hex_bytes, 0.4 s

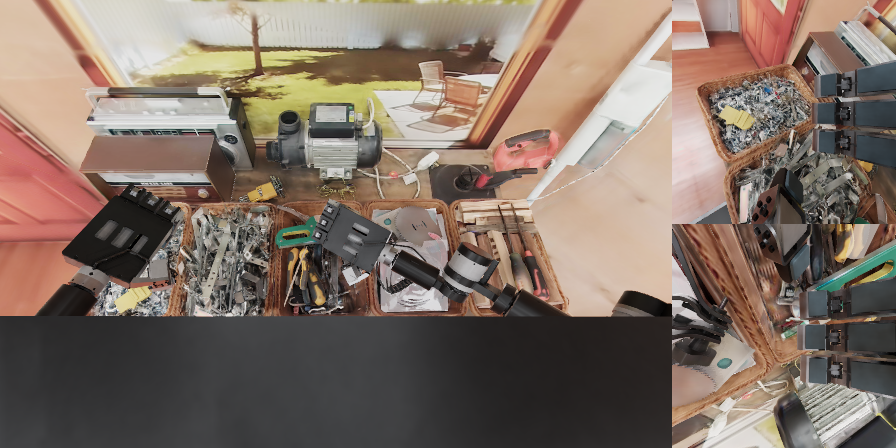R 24 761 337, 20 89 42, 40 31 -86, 17, tips -113 -70 127, -92 -90 121, -68 -108 122, -47 -128 116. L -349 609 238, -38 92 -5, -34 -9 94, 41, tips -112 65 131, -107 111 130, -84 131 131, -61 150 124. Base. Head 0 63. Camera 864, 1 89 45, 100 -1 0

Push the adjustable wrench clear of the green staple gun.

7898558F27D581A805DC7800800800800800800800800800800800800800800800800800800A59800800800800800800800800800800800800800800800800800
